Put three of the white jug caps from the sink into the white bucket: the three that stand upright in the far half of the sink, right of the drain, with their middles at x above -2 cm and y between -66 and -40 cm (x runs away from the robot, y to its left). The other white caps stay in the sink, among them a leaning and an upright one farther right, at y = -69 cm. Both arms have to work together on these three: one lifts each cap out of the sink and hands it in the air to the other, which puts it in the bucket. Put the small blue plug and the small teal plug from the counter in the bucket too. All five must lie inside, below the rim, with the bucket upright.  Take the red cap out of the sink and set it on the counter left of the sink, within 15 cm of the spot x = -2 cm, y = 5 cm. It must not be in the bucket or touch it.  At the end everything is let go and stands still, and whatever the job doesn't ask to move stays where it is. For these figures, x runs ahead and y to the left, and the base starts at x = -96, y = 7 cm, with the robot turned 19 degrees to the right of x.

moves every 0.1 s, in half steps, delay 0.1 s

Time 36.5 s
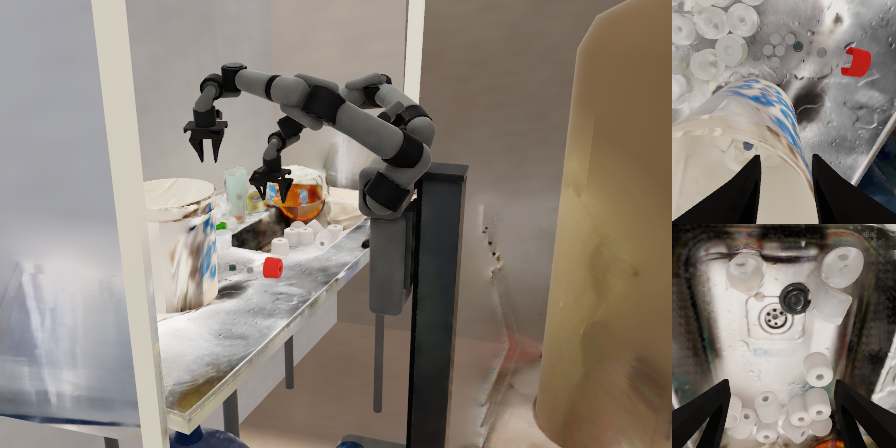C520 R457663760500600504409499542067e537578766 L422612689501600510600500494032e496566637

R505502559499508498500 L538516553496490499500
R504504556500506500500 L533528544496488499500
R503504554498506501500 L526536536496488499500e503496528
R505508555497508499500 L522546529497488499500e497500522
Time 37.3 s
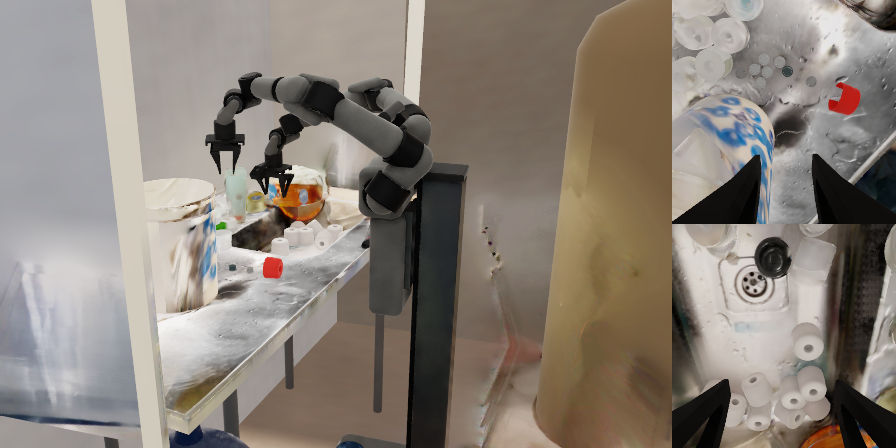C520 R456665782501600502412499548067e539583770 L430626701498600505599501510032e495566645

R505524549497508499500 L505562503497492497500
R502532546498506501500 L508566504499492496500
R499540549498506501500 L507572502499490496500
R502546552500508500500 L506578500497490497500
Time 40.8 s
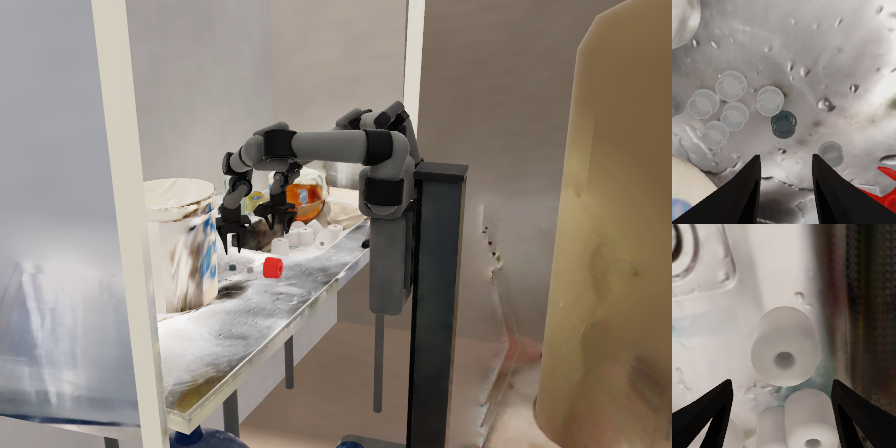C520 R457706806500600500419500559063e527607779 L431683702499600500595501531032e471592648

R503548501 L500536506
R503548495 L501538504
R499542496 L501534502
R497538497 L500532500
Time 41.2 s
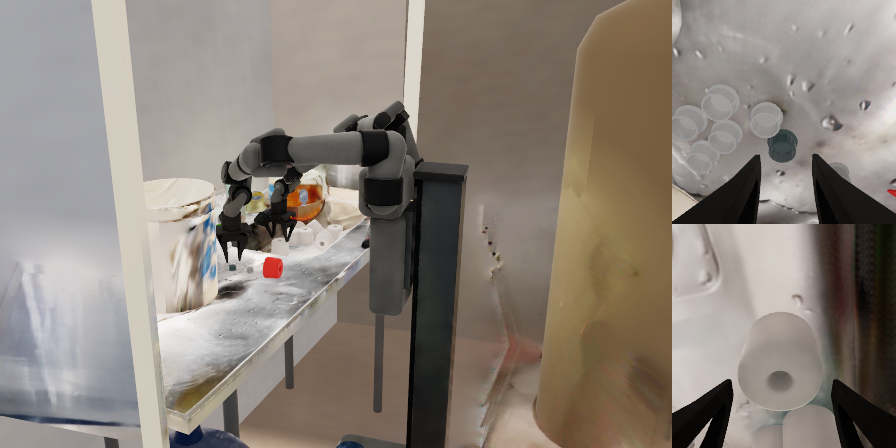C520 R457714807500600500420500560063e525612779 L431690703500600500595500532032e469596649

R501530497 L499522503
R501520496 L499516503
R499506498498500501468 L497506503500500500474
R497500499498500501468 L498500501500500500474
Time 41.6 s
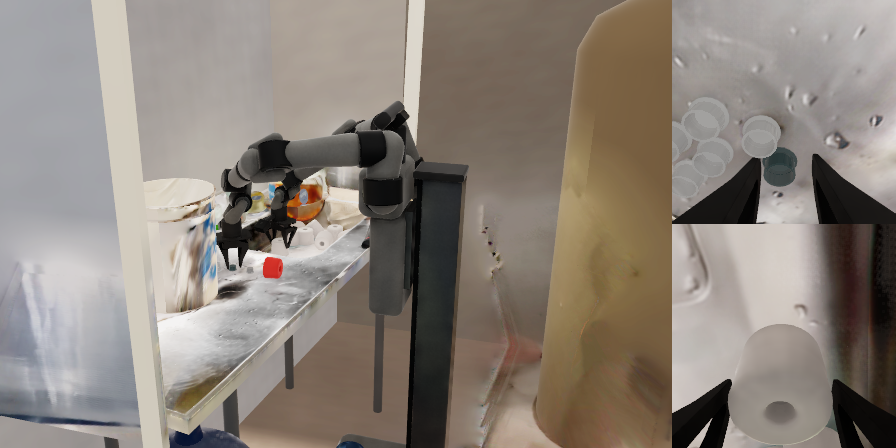C520 R457719807500600500420500559057e523615779 L431694703500600500595500532026e468599650

R498498501500500500481 L498498501500500500486
R500500500500500500487 L500498500500500500487
R499500498498500501488 L500498500500500500487
R501500497498500501488 L497498499500500500487
R502464499 L497464499
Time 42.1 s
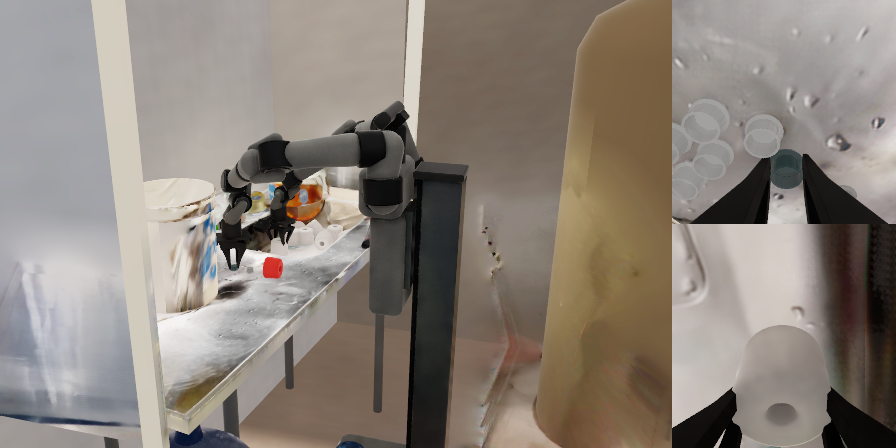C520 R457719807500600500419500559044e524615779 L431694703500600500595500532020e468598650

R501430497 L497430499
R496402501 L496404501
R497400505 L495396504e521452487
R503442501 L497438499e511474488
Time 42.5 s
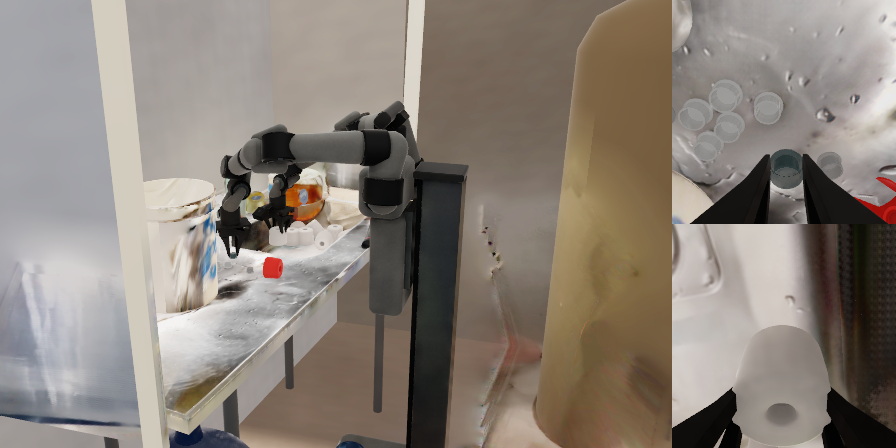C520 R456707807498600500419499559044e526609779 L431683703501600500595499532020e470593649

R504480499 L499478496
R506502494 L502498493
R508504491 L503500495
R505502496 L503500495
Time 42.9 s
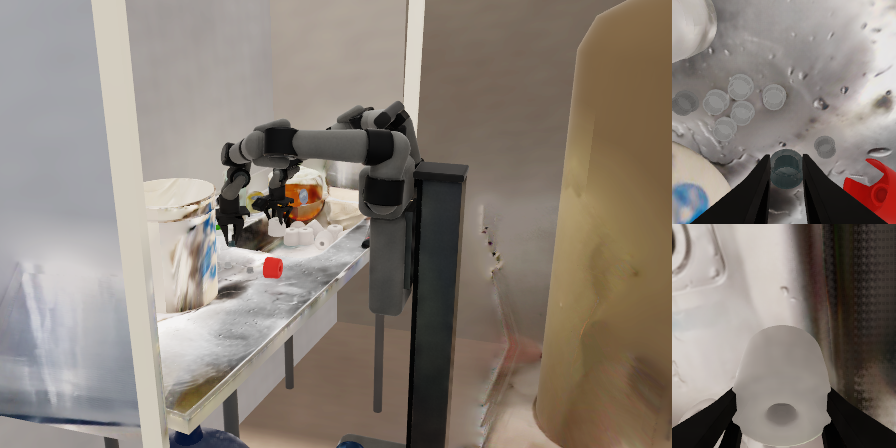C520 R455701808498600501419498559044e528605779 L430677704499600501595500532020e472590648

L503500495
L503500495
hold
hold
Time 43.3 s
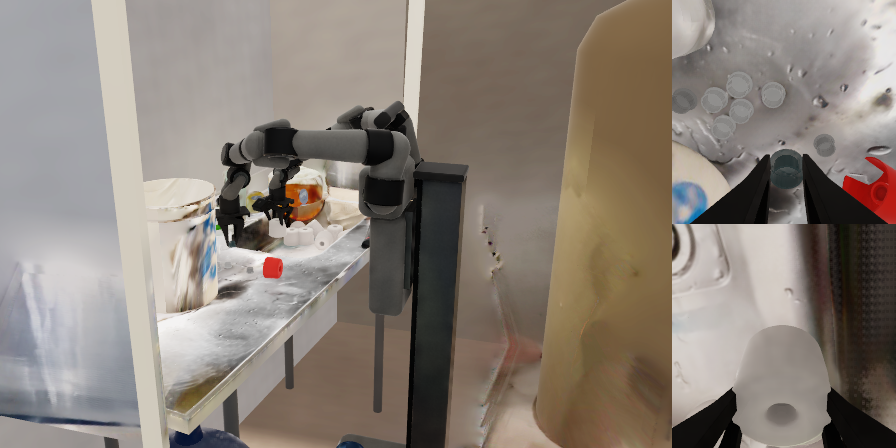C520 R456702807498600500419499559044e529605779 L430677703500600501595500532020e472590648

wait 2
R496460482492506501490 L501458502501506502490
R493422466485510501490 L500416500501512504490
R484388457483512506490 L493380504504516507490
R479376456482514508490 L490368508505518509490
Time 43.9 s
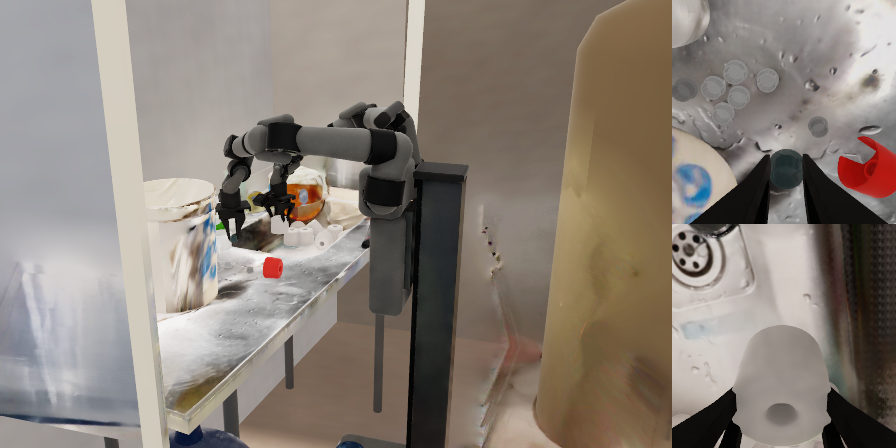C520 R457694802500600492423505563044e531601779 L432669702501600500596499527020e475586646

R484380451477514507490 L495372504505518509490
R484386446477516506490 L496372506505518509490
R481394437473518507490 L494370508505518509490
R477400430471518507490 L496372506505518509490
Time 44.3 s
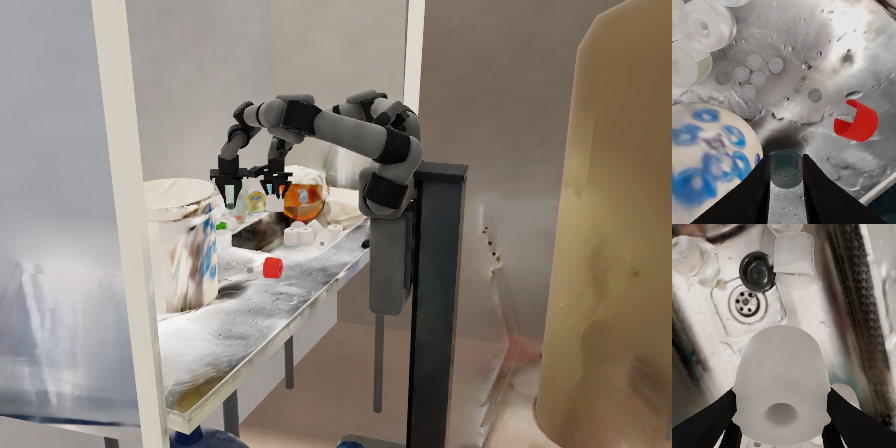C520 R455672792495597475431515571044e536592777 L431645702498600502599502515020e485574644

R478416427468518506490 L491374499505520509490
R481430428468518506490e514492504 L488376489505520509490
R484450438475516506490e511500507 L480400477504518507490
R488468451480514504490 L474424466504516507490
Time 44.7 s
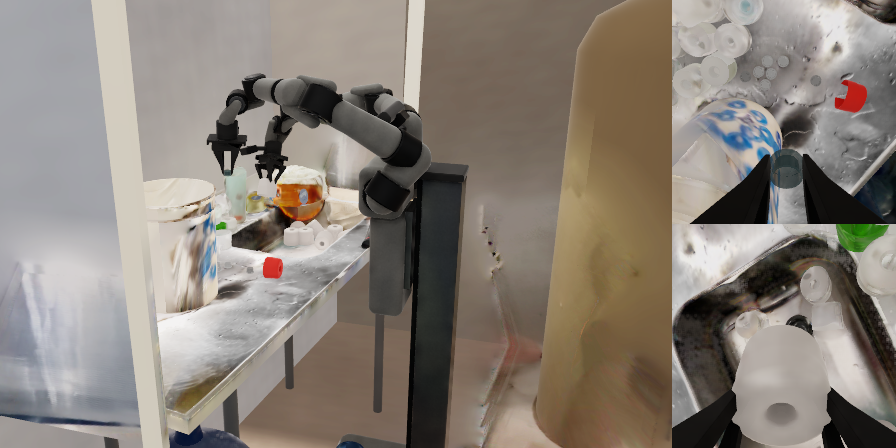C520 R450655777486588455440528575044e539589776 L430621702494600505600506500020e495566642

R491484465484512501490 L473444463504512505490
R486478458480514502490 L472460459503510503490
R483466447477516506490 L469468457502512506490
R483464440475516506490 L467480452502510506490
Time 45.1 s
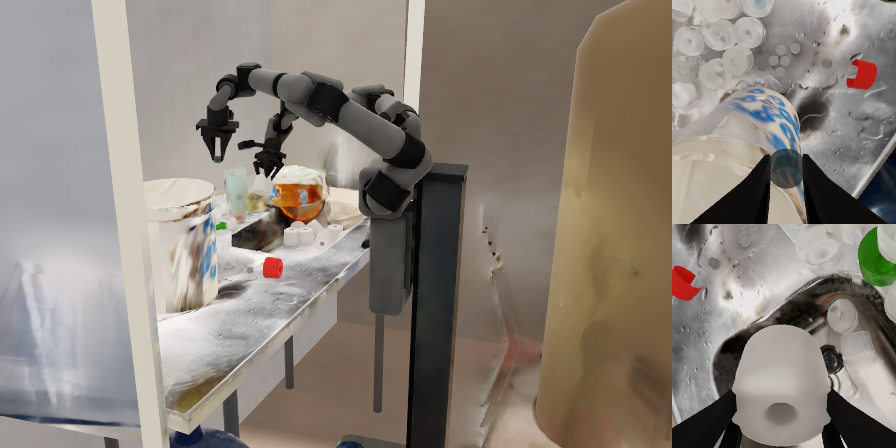C520 R448651767480580443447540575044e540589777 L425612694493599508599508491020e498565637

R481466443477518506490 L465488450503508503490
R484468444476518504490 L465494450503508503490
R483466442476516504490 L464502449503508501490
R484468446477516506490 L466504448503508501490
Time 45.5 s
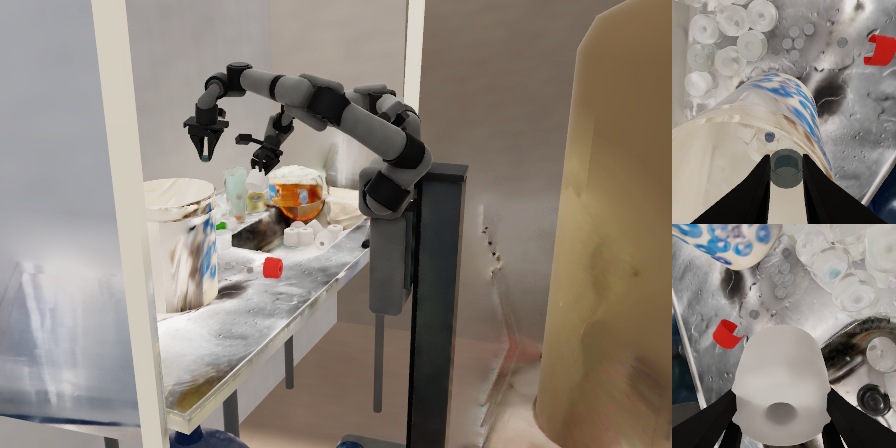C520 R445643755470567432455553572044e541589778 L418610685490599510598511485020e498566632

R485468448478516505490 L466502448503506501490
R489482472489510504490 L467502450501506502490
R496494493 L465502450501508502490
R497500503 L465504450503508501490
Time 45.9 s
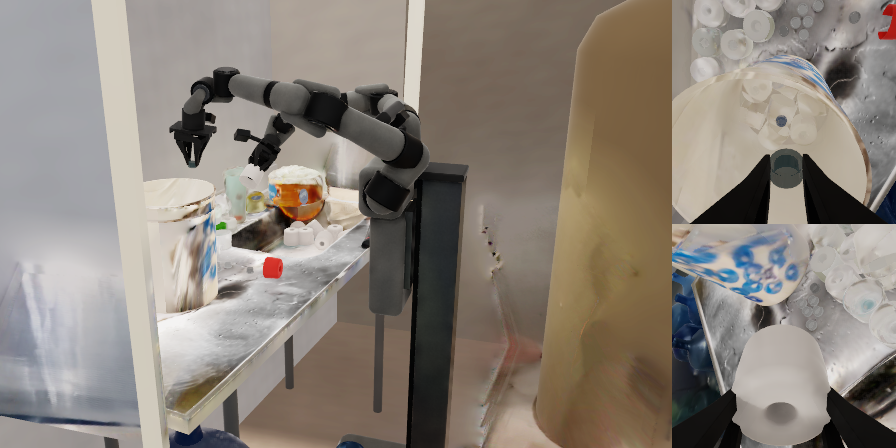C520 R443638746462557427460561568044e542589778 L412611675490599511597512480020e497568627

L467504450503508503490
L480498471
L482494478
L479492480503506503490
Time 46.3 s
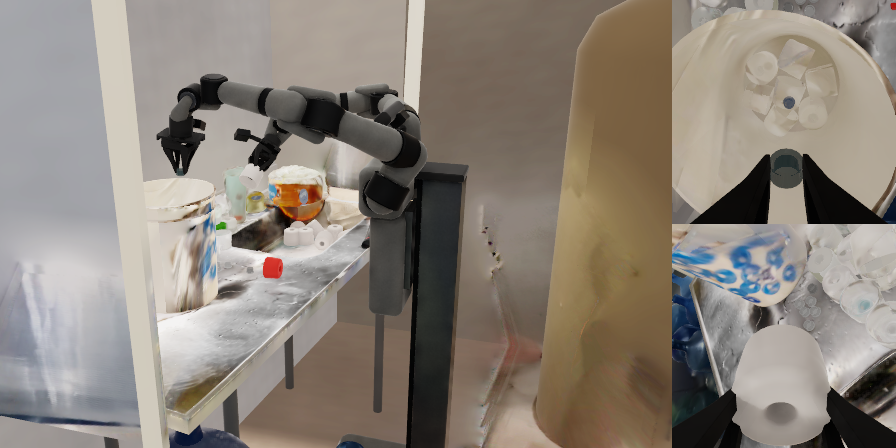C520 R443638746462557427460561569044e543589778 L406613666490599511597513477020e496570624

L479496475503506501490
L486498482
L489496487501504502490
L491494492501506504490
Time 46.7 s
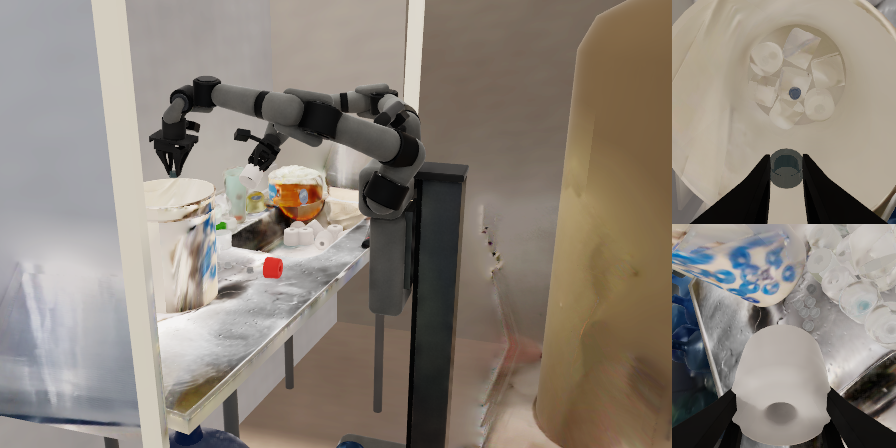C520 R442638746461557427460560569044e543589778 L403613661490599512596513475020e494572623

L490494489
L487492487
L488492489503504501490
L491494490
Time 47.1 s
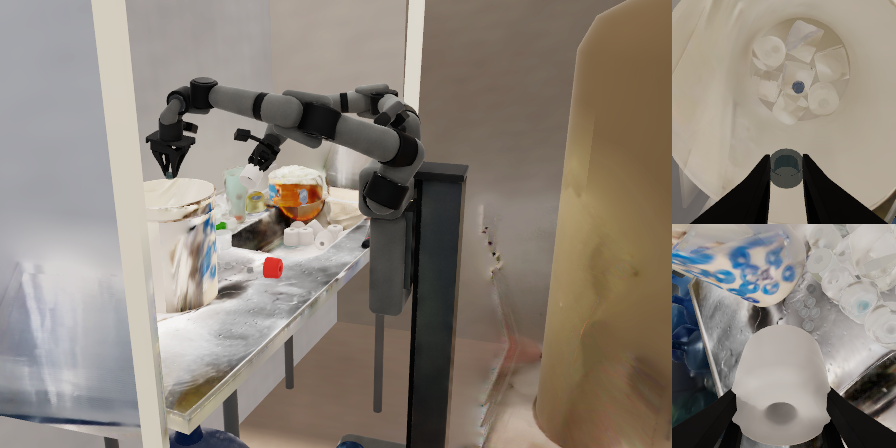C520 R442638746461557427460560569044e543589778 L402613659489599512595514473020e494572623

L491496490e501496508
L494494496e503494510
L497494505
L499486517503506503490
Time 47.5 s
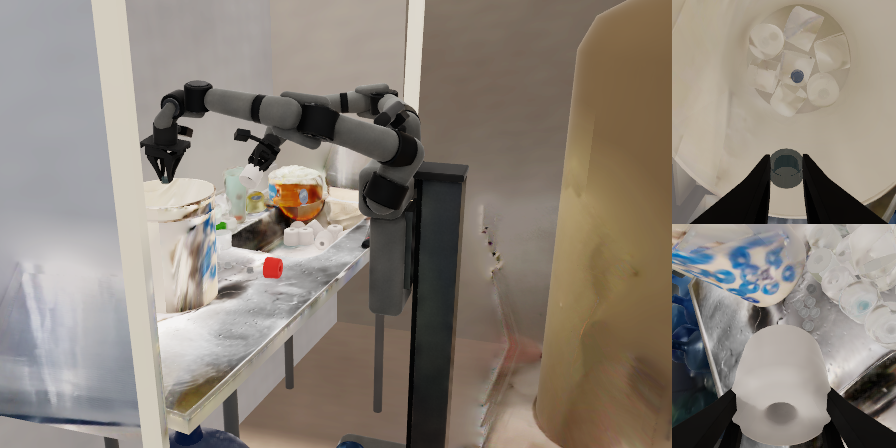C520 R442638746461557427460560569044e543589778 L400615654490599512596512474020e493573623

L501488515503504503490
L500490513
L498492507
L497494505
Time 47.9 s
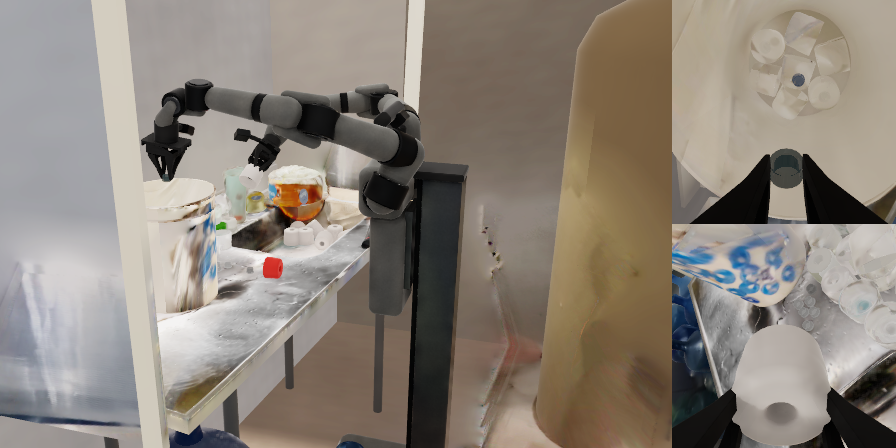C520 R442638746461557427460560569044e543589778 L400614656490599513595513473020e493572623

L499496504
L501498504
hold
hold
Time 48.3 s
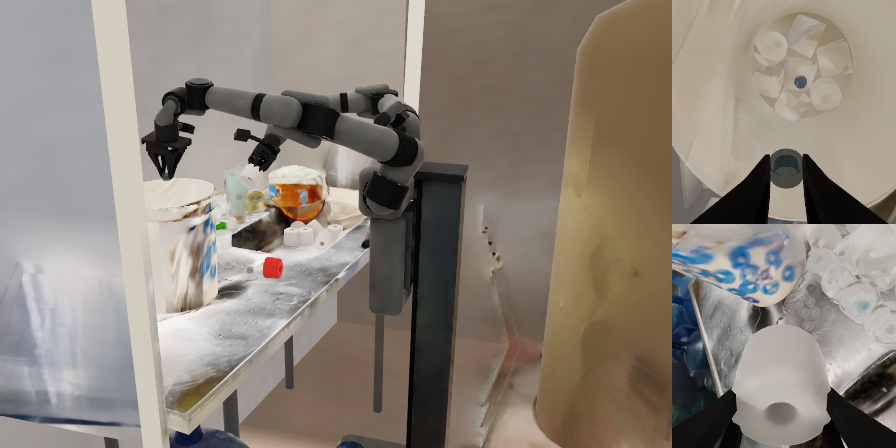C520 R442638746461557427460560569044e543589778 L400613657489599513595514473020e493572624

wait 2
L501518508506492492490
L503536516511482484490
L502550520513474477490
L503560522512474473490
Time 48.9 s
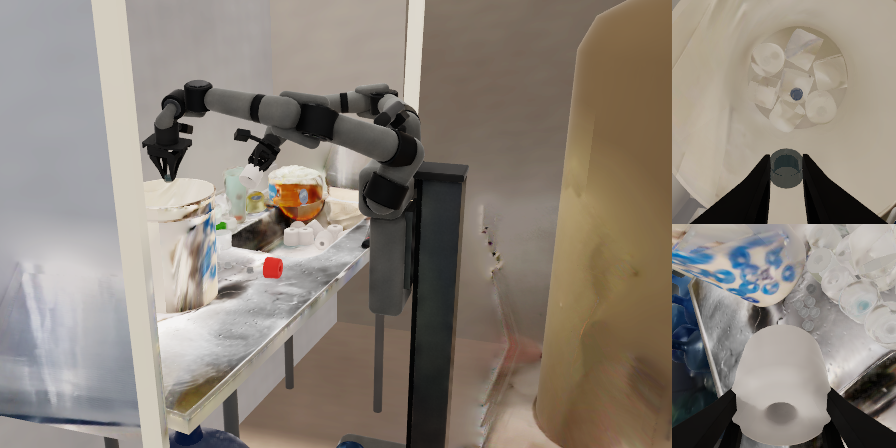C520 R442638746461557427460560569044e543589778 L401617659494598518598510480020e492573624

L502560520511478477490
L503560516511482482490
L502562508506486487490
L501564504501492491490
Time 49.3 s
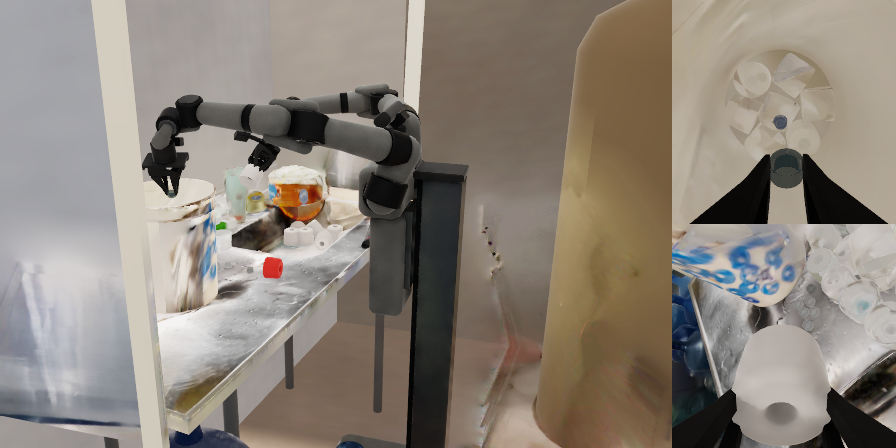C520 R442638746461557427460560569044e543589778 L401627663504596526600498495020e487576626

L502566499500496494490
L500566494
L502568493
L501566491
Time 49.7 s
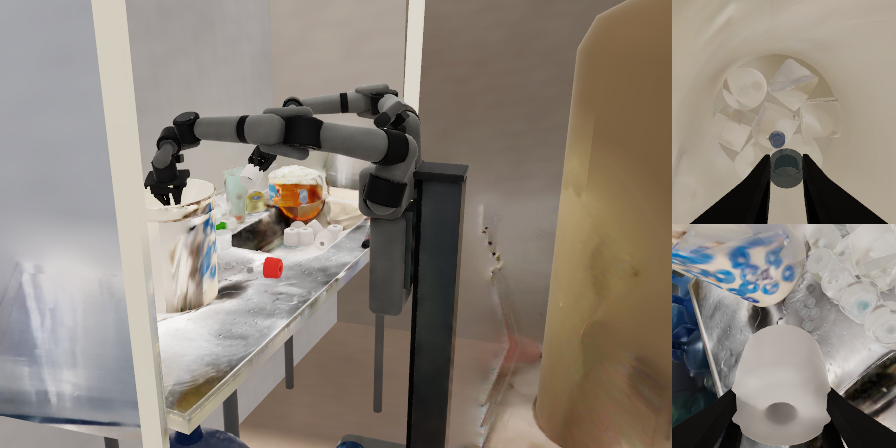C520 R442638746461557427460560569044e543589778 L401639665506596527600495496020e484580625

L502566493
L502566493
L502568493
L502568493
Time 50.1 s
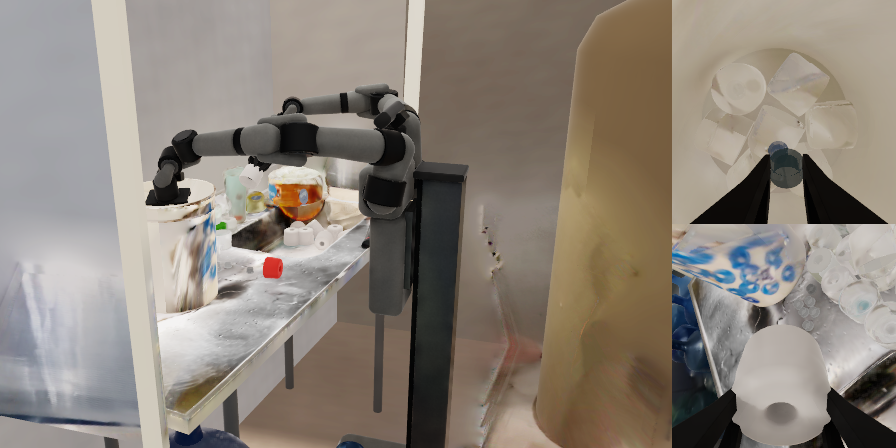C520 R442638746461557427460560569044e543589778 L401651665505596527600495497020e482583623

L504564494
L504562494
L503556495
L503552495
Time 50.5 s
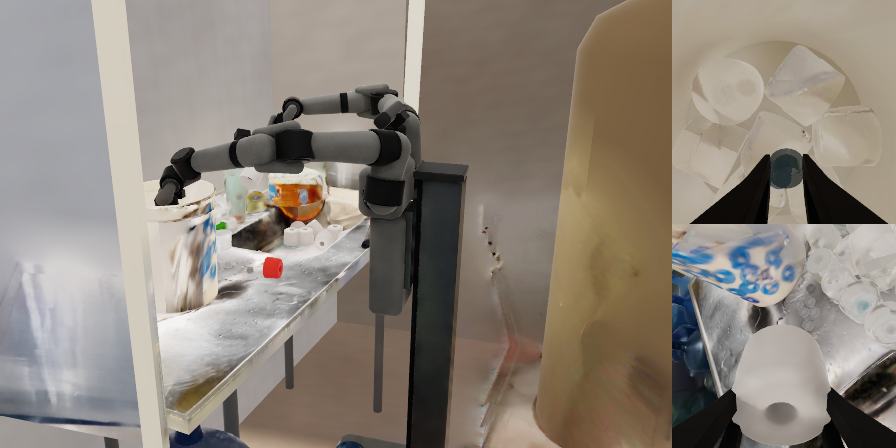C520 R442638746461557427460560569044e543589778 L401663664506596527600495497020e480587623

L503534497499500498514
L505516496499500498514
L504504499499500498512
L501504497
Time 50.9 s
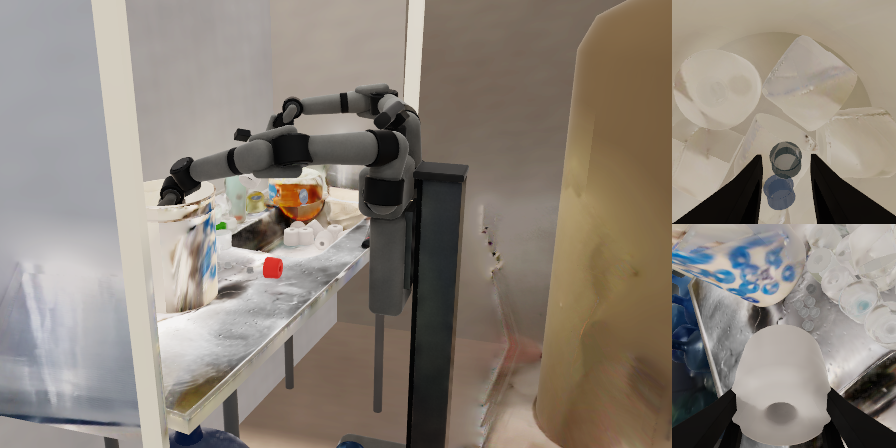C520 R442638746461557427460560569044e543589778 L401668664506596527600495497031e479589622

L501504497e498506492
L501504497e499506492
L503504495
L501462491
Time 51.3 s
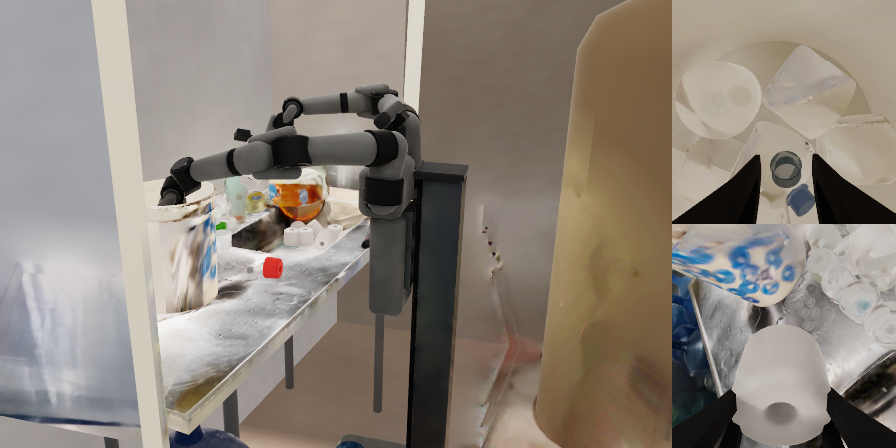C520 R442638746461557427460560569044e543589778 L401668665506596528600495496032e479589622

L502418493
L496382499
L490366501
L494370500
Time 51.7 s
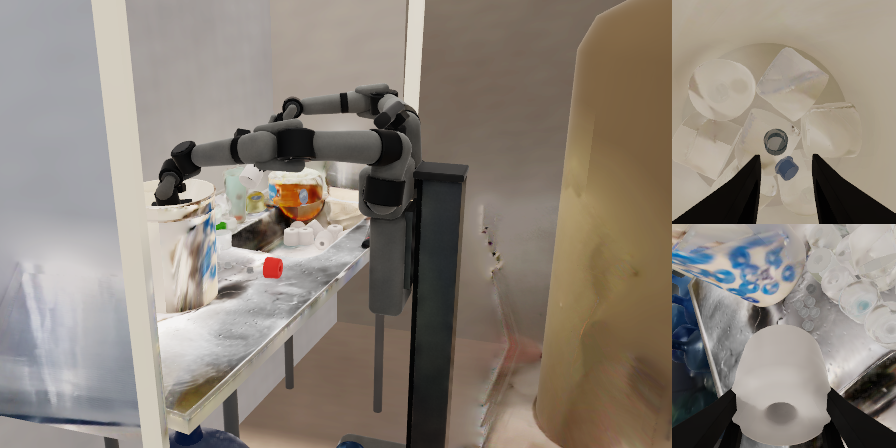C520 R442638746461557427460560569044e543589778 L402654664509596527600492497032e481584623

L496374501
L501376508
L502376512501502504500e514474512
L514396531511504509500e522476495
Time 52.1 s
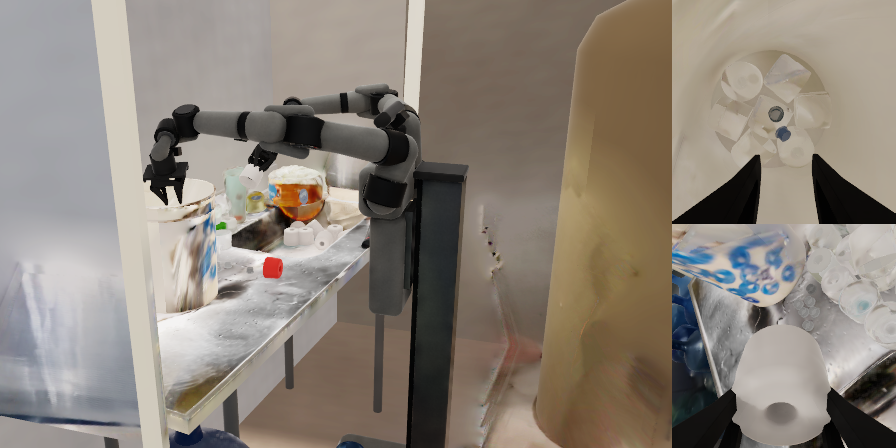C520 R442638746461557427460560569044e543589778 L402629663508596527600493497032e486578625

L526420546519504513500
L531456551521504514500
L528478548521504514500
L530490547521504514500
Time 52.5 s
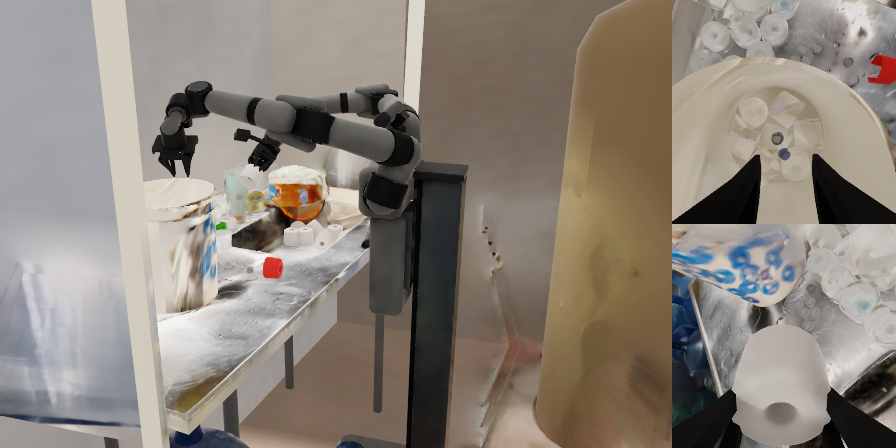C520 R442638746461557427460560569044e543589778 L407616673501592539600502493032e491574622

L530492545521502514500
L530490547521504514500
L530490547521504514500
L530494547522506516500
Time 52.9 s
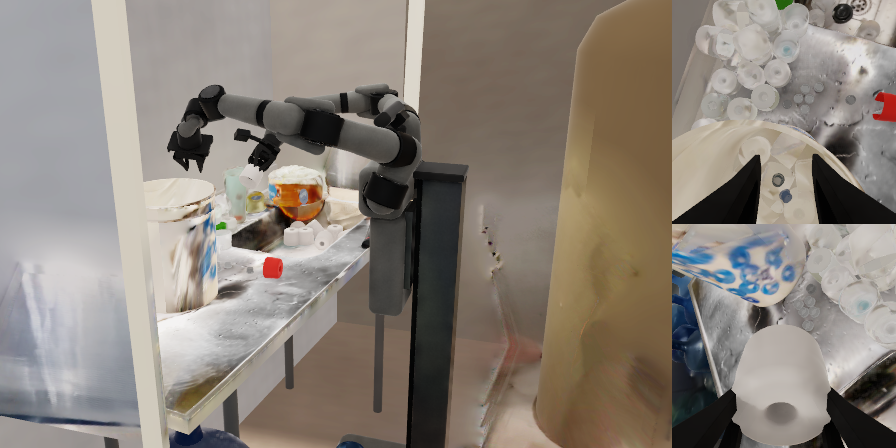C520 R442638746461557428460560569044e543589778 L413616683495585552599511492032e496574616

L531496549522506516500
L530500547521504514506
L531504549521504512506
L531508549521506512507
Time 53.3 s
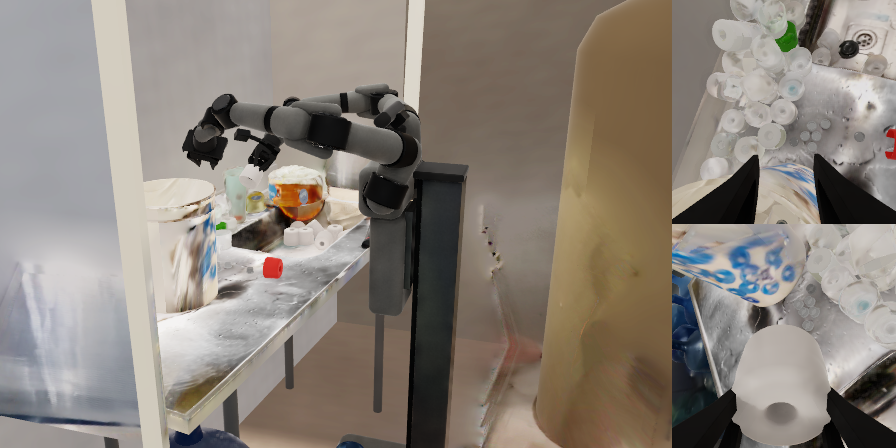C520 R442638746461557428460560569044e543589778 L419616694489575565597523491036e499575611

L530510547521506512505e499516477
L530518545518504511508e495518478
L528518546519504513506
L528514548521506512509
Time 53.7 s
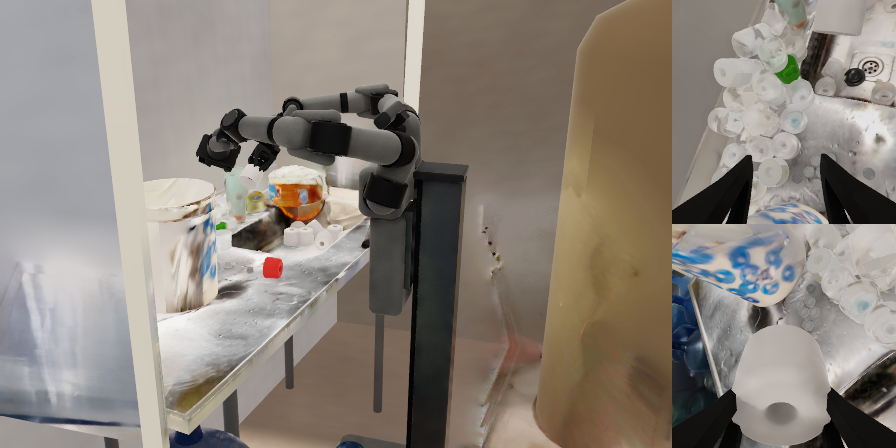C520 R442638746461557428460560569044e543589778 L425620703485565574594532491044e499578607

L530520545520506510507
L527526544518504511510
L530524545516504511507
L530524545516506511511
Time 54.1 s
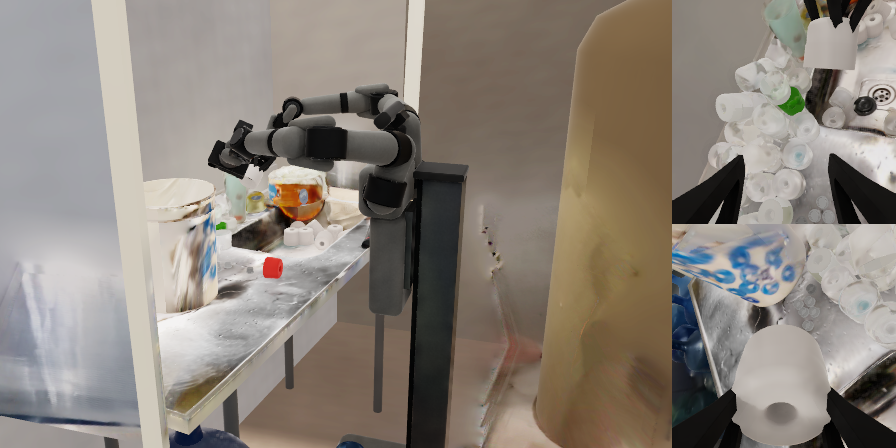C520 R442638746461557428460560569044e543589778 L431624712483553583591540494054e497581606

L530526547516506511508
L533528548516506511511
L533526550516506511507
L523514532511506507500
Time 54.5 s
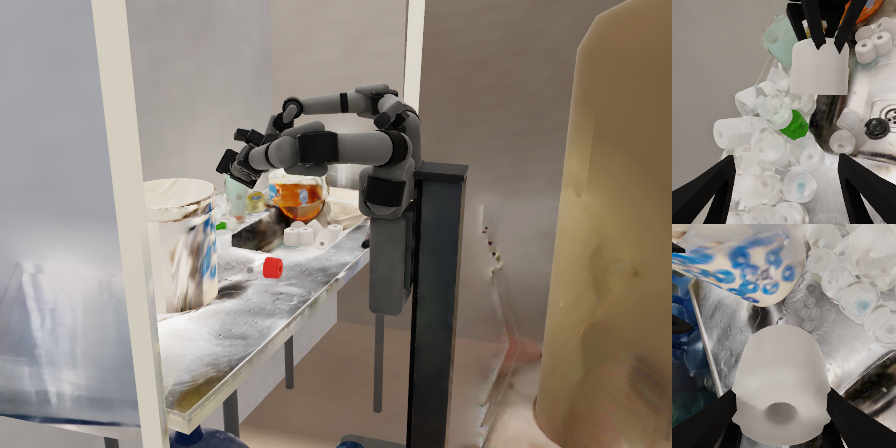C520 R442638746461557428460560569044e543589778 L436630721481541589588548497067e493584608

L520512529510506505508
L518508530511504509508
L523516530511504507505
L520510523506504504500e480520502
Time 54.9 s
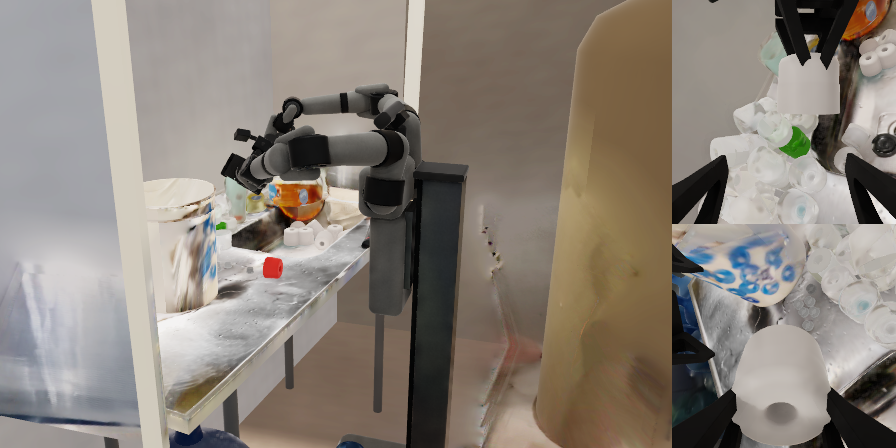C520 R442638746461557428460560569045e543589778 L439633726481534592586552499075e488587610

L514504518506504504506e482518502
L510500518506502506506
L508500516506502506500
L512500517506504504500
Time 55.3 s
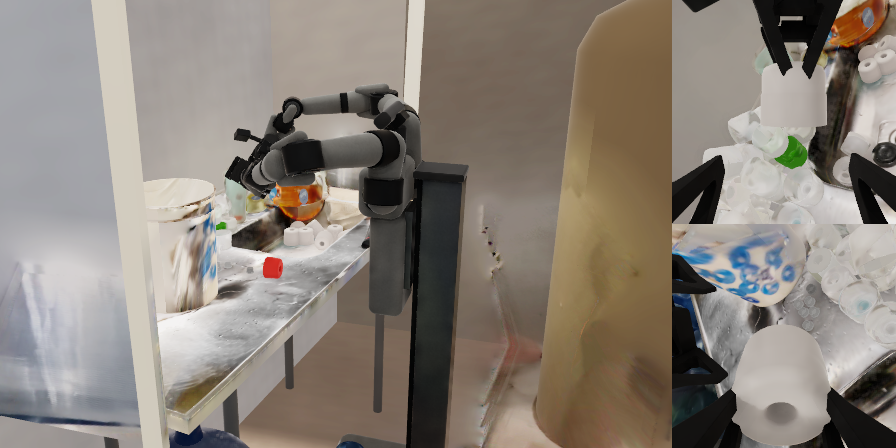C520 R442638746461557428460560569045e543589778 L442635729482531593584554499080e485589611

L511502515506504504500
L511502515506502504500
L509502514505502503500
L507498508
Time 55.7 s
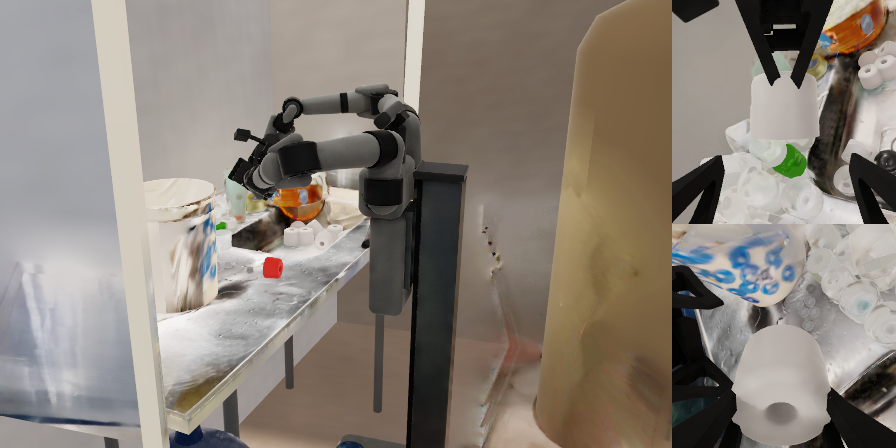C520 R442638746461557428460560569045e543589778 L443637732482528594583555500080e483591612

L504496505
L501494504
L501492504
L501492504
L501492504
L501494502
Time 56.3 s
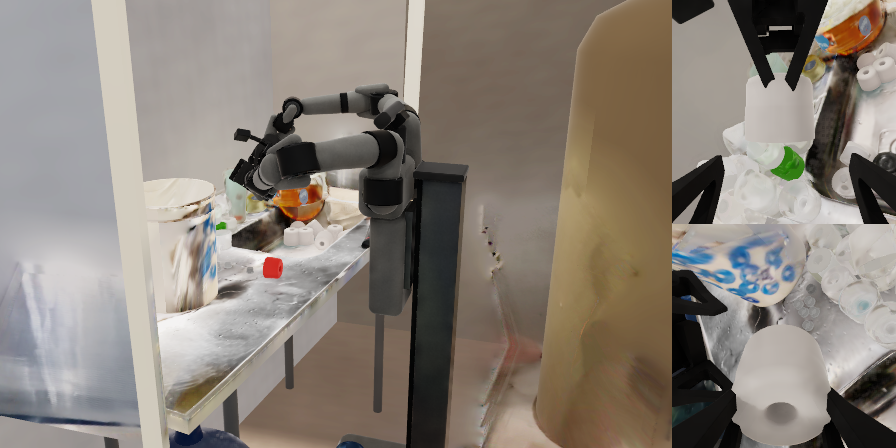C520 R442638746461557428460560569045e543589778 L444637732483527595583555499080e482591613

L501494502
L501494502
L501494502
hold
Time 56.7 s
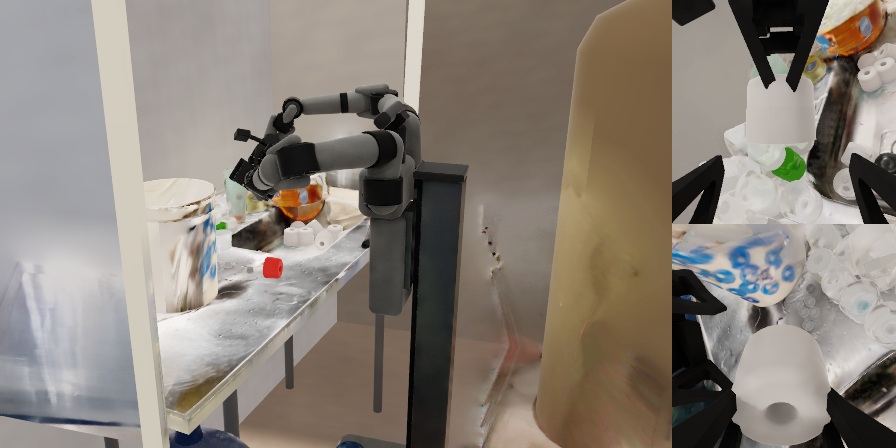C520 R442638746461557428460560569045e543589778 L444637732483527595583556500080e482592613

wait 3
L494502515
L490504528
L488508542
L489514544500498500500
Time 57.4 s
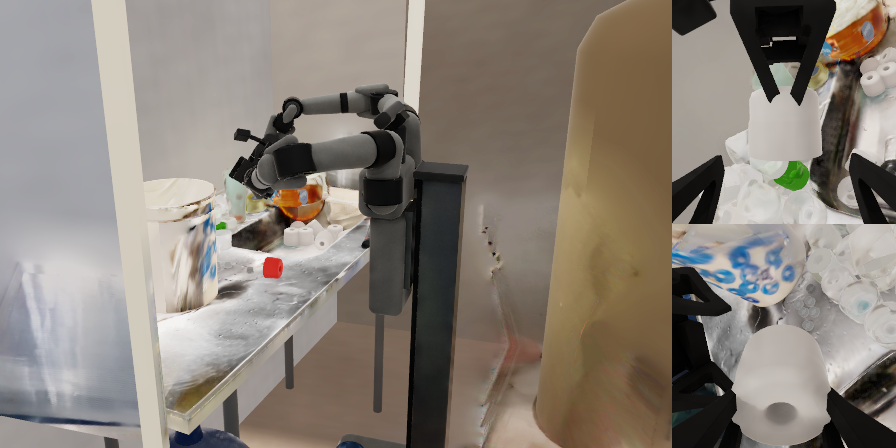C520 R442638746461557428460560569045e543589778 L443636736483525595583556499080e480593616

L491514543
L495516542
L492514539e473526526
L493514536e474528523
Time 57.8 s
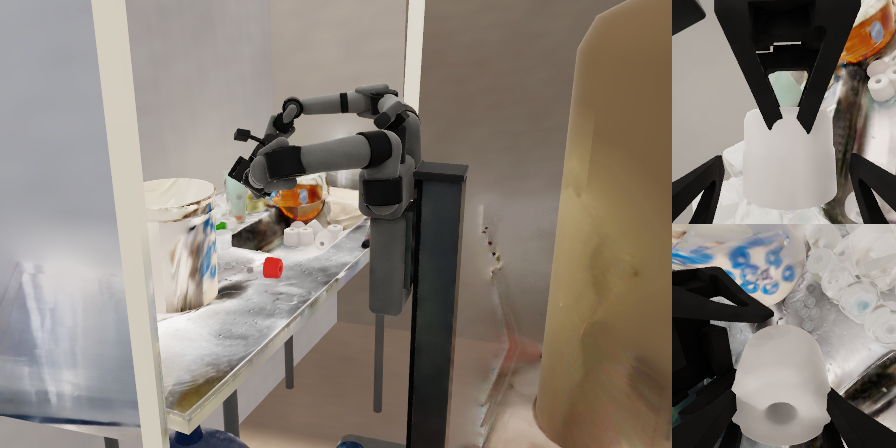C520 R442638746461557428460560569045e543589778 L441638745483524595582557500080e474596622

L496514520497500499460
L497510505497500499460
L497502499498500501465
L496502499498500501484
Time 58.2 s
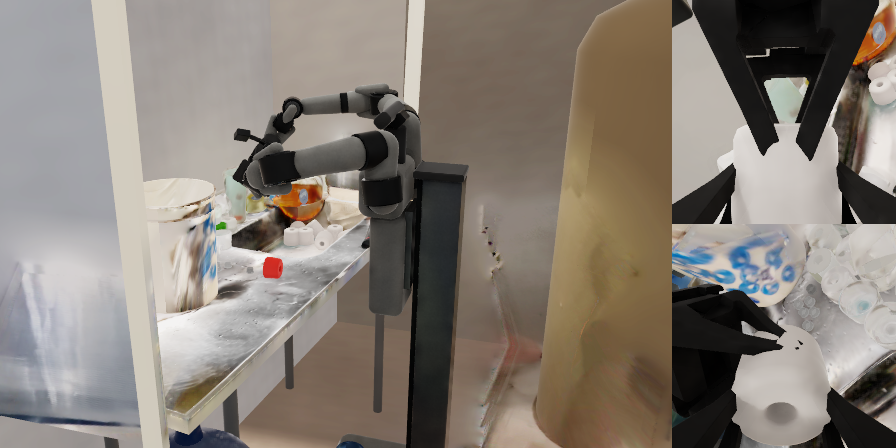C520 R442638746461557428460560569045e543589778 L441639749483525595583556500048e471599625

L496502499498500501485
L496502499498498501485
L497502499500498500485
R500498500499500498524 L497502499
R500498500499498498524 L497502499
